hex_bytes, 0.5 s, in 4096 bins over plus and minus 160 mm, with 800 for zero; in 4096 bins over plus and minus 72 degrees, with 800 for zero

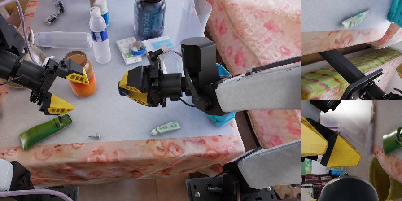R -34 411 321, -96 28 10, 29 95 11, 39. L -160 430 312, 79 61 1, 55 -71 45, 75. Camera 608, 5 82 57, 100 -6 0

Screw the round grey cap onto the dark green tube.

7FC7FF803800800800B2E8455FC72D93A809B60304
